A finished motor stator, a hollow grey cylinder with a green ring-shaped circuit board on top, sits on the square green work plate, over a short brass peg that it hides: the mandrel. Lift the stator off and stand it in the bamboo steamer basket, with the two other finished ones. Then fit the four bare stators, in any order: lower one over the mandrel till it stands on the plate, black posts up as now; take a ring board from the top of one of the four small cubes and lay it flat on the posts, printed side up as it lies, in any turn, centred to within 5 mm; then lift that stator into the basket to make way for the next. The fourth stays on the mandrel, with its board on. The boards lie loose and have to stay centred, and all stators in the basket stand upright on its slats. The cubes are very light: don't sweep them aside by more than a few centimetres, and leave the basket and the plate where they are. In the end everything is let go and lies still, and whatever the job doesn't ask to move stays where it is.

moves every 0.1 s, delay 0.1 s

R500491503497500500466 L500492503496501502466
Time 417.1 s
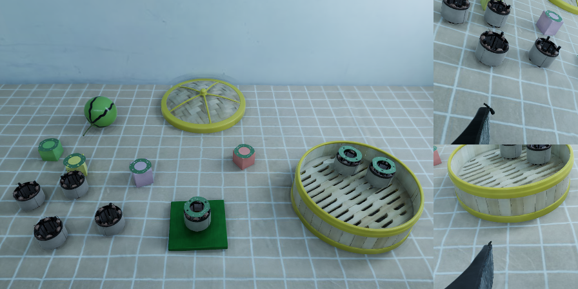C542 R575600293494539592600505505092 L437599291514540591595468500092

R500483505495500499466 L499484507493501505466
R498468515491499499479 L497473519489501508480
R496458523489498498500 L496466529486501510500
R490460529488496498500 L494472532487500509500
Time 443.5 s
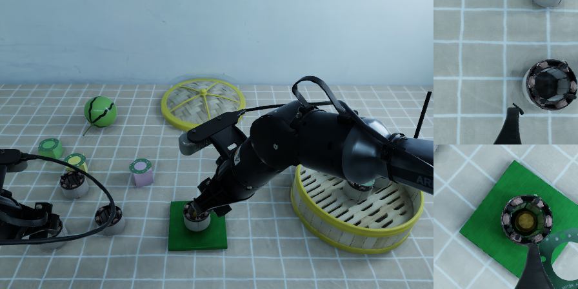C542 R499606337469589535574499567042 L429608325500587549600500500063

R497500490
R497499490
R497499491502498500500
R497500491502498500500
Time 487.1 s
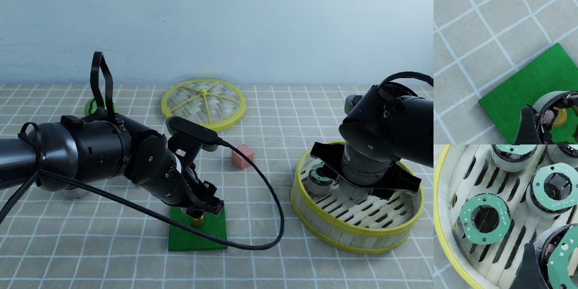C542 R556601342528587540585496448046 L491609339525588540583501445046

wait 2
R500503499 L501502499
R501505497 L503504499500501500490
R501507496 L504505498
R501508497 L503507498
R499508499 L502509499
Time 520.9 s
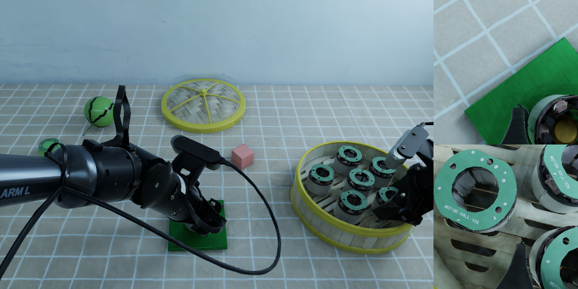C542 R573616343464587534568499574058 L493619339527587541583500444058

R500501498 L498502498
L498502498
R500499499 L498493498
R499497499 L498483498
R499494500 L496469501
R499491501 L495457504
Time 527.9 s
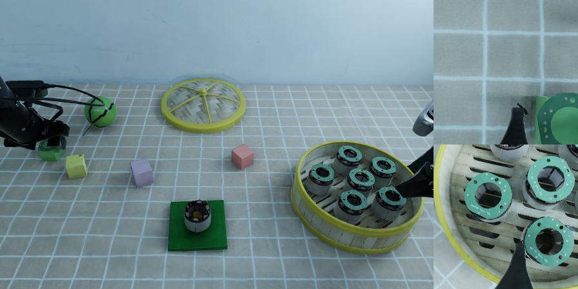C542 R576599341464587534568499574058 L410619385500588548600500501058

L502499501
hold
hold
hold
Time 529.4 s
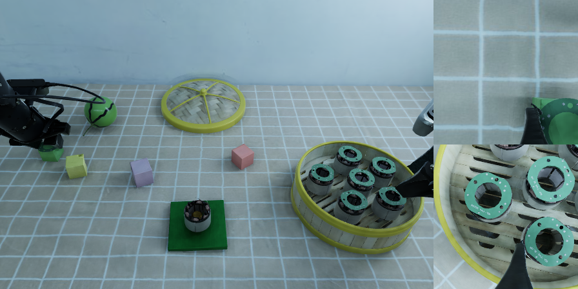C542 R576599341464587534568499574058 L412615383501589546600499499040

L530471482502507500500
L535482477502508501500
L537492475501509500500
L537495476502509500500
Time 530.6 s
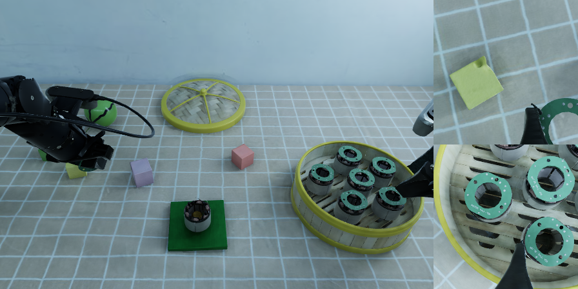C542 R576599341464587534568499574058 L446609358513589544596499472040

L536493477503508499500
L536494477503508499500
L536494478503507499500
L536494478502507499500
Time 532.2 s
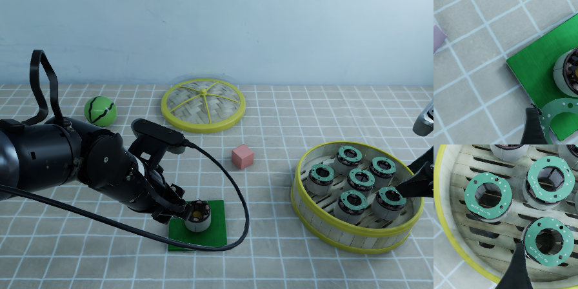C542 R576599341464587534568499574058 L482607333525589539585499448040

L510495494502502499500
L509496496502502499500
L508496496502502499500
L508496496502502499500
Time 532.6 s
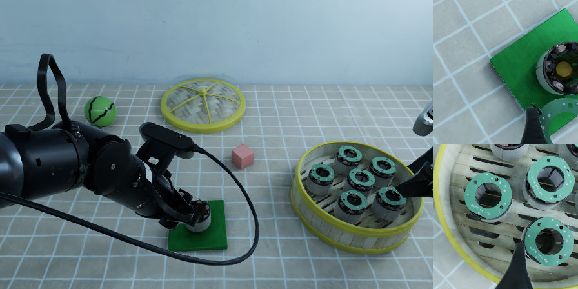C542 R576599341464587534568499574058 L484607331526589539584499446040

L508496496502502500500
L505496498
L503496499
L501496500
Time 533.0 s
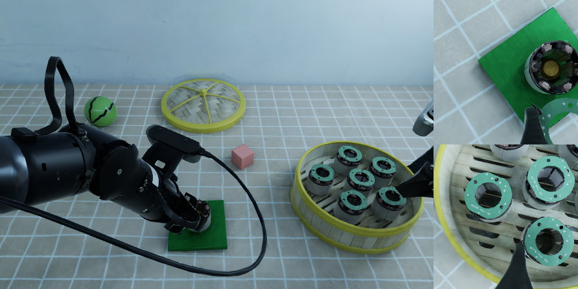C542 R576599341464587534568499574058 L486607330526589538583499445040

L501496501
L501496501
L501496501
L501496501
L500498501
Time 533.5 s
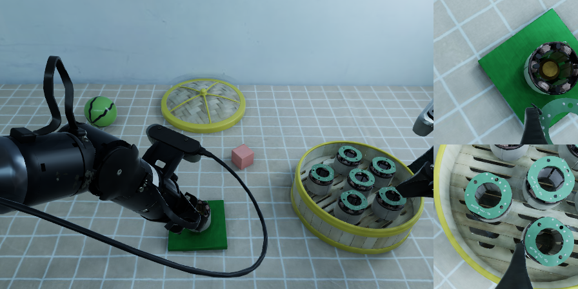C542 R576599341464587534568499574058 L486606330526588539583500445040

L500499500
hold
hold
hold
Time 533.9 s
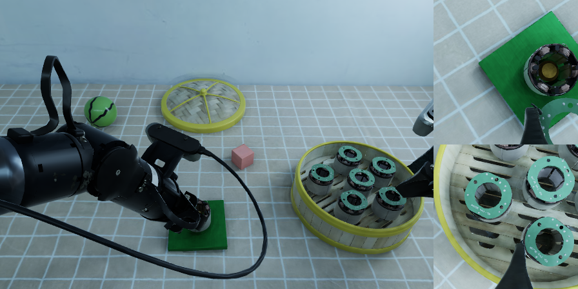C542 R576599341464587534568499574058 L486606330527588540583500445040

hold
L507501509
L513502516
L512501516
L512504515
L511506514
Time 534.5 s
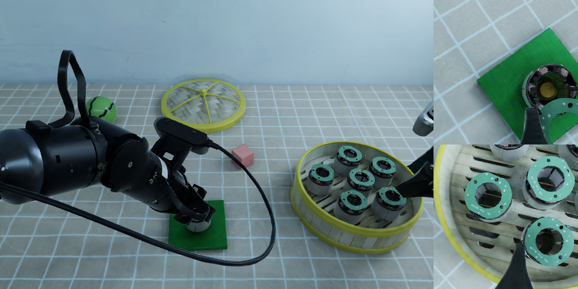C542 R576599341464587534568499574058 L490606335527587541583500445040

L511507513
L509507511
L505509507
L503510504
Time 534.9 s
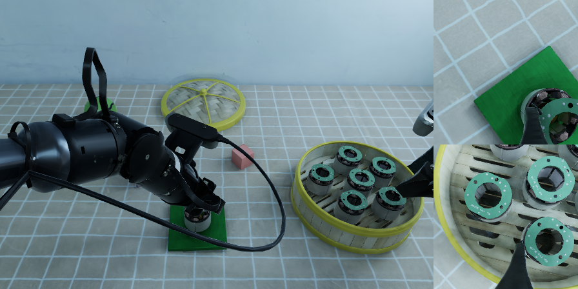C542 R576599341464587534568499574058 L492607338527587541583500445040

L501512502
L502511503
L502512503
L501511501
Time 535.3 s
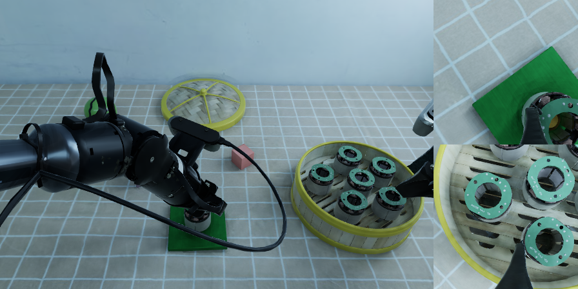C542 R576599341464587534568499574058 L493610339527587541583500445040

L500509500
L500507500
L500506500
L500506500
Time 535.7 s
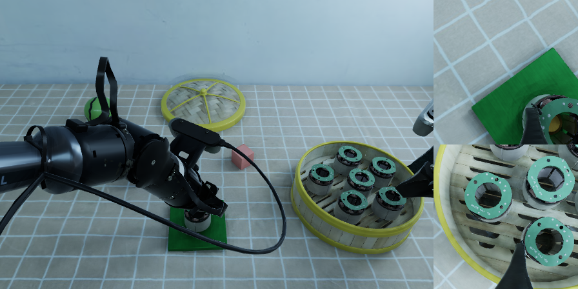C542 R576599341464587534568499574058 L493610339527587541583500445040

L500506500
L500505500
L500503500
hold
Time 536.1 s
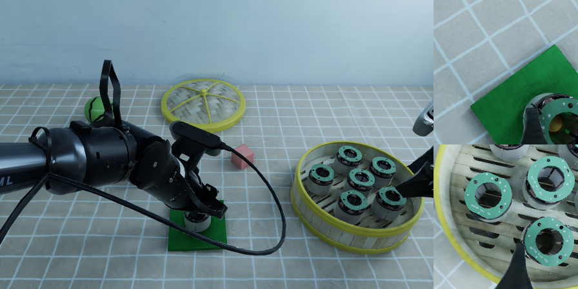C542 R576599341464587534568499574058 L493612339527588540583500445040

hold
hold
L500499500501500500525
L500499500501500500525
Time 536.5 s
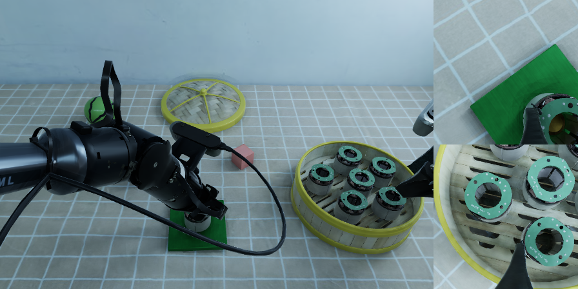C542 R576599341464587534568499574058 L493612339527588540583500445056

L500500500500500500515
hold
hold
hold
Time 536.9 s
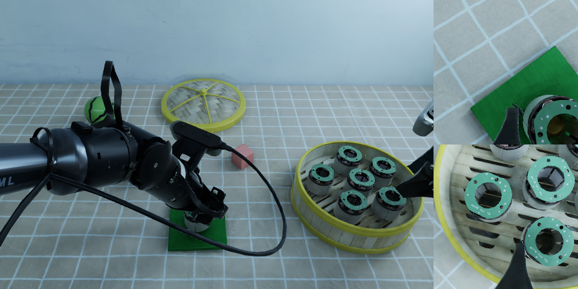C542 R576599341464587534568499574058 L493612339527588540583500445064

hold
L499490499
L498480498
L494466491
L490451486
L487445481
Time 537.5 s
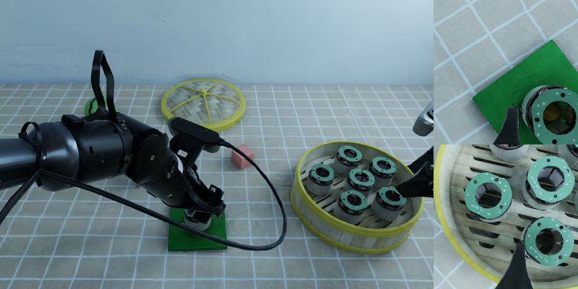C542 R576599341464587534568499574058 L490603335526588539583500445064

L484444478
L489461485
L494478492
L498490499
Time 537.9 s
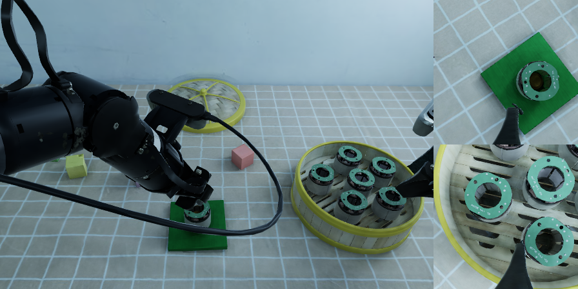C542 R576599341464587534568499574058 L487592331526588539583500445064

L500493501
L500493501
L500493501
L500494501
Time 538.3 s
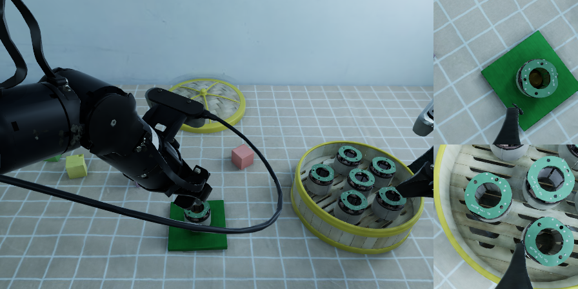C542 R576599341464587534568499574058 L487592331526588539583500445064

L500496501
L500497501
hold
hold
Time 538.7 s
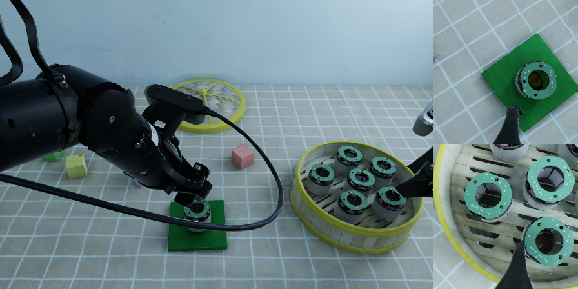C542 R576599341464587534568499574058 L488591331527588540583500445064

hold
hold
hold
hold
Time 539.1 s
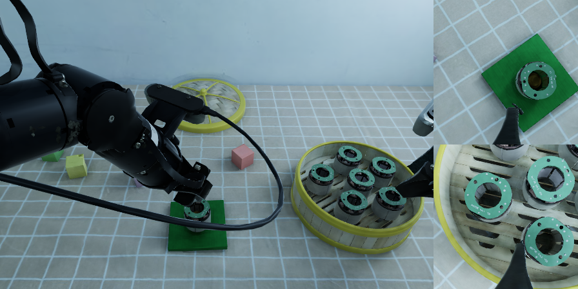C542 R576599341464587534568499574058 L488591331527588540583500445064

hold
hold
hold
hold
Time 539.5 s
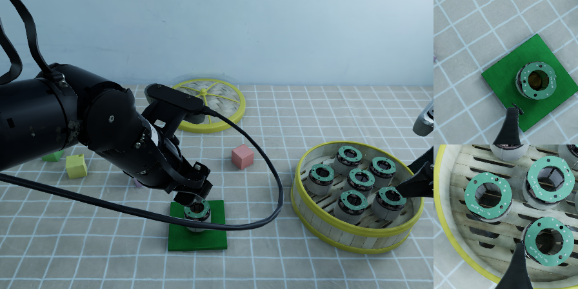C542 R576599341464587534568499574058 L488591331527588540583500445064

hold
hold
hold
hold
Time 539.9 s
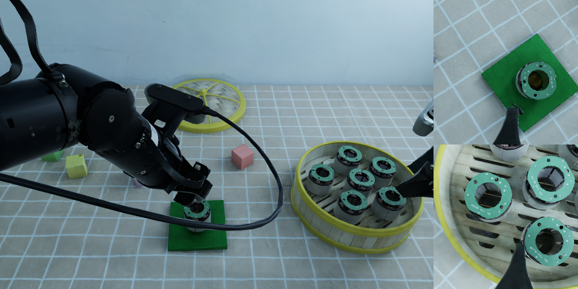C542 R576599341464587534568499574058 L488591331527588540583500445064

done
